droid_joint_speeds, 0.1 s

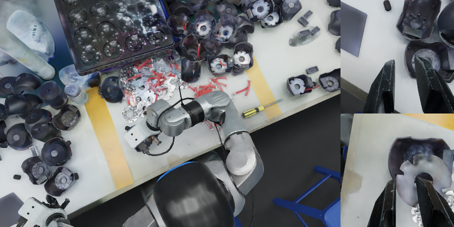R joints -65 -22 56 -22 4 80 70, 204 33 82, -15 36 -92, 98 19 -8, 19. L joints 43 57 53 -26 -90 51 23, 177 387 98, 63 31 -71, 45 -90 1, 18. Camera 102 8 958, 15 -8 -99, -47 -88 0

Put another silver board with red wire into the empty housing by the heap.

[0.16, 0.27, 0.16, 0.37, -0.07, -0.25, -0.16, 0.91, 0.00, 0.00, 0.00, 0.00, 0.00, 0.00, 0.00, 0.78]
